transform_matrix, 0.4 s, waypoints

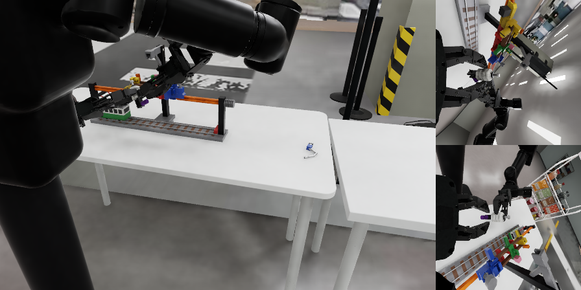R 443 -53 195, 8 75 -66, 90 -33 -28, 29. L 454 -9 196, 55 -81 20, -73 -36 58, 35. Camera -420 -484 559, 84 19 -50, 22 -98 1
right matrix: 0.427 0.901 0.077 0.443 0.569 -0.335 0.751 -0.053 0.702 -0.277 -0.656 0.195; gripper: 0.029
left matrix: 0.399 -0.731 0.554 0.454 0.467 -0.357 -0.809 -0.009 0.789 0.582 0.199 0.196; gripper: 0.035

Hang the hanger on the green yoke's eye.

right matrix: 0.429 0.903 0.001 0.440 0.690 -0.328 0.645 -0.059 0.583 -0.277 -0.764 0.198; gripper: 0.030
left matrix: 0.381 -0.759 0.528 0.456 0.386 -0.388 -0.837 -0.012 0.840 0.523 0.145 0.202; gripper: 0.000
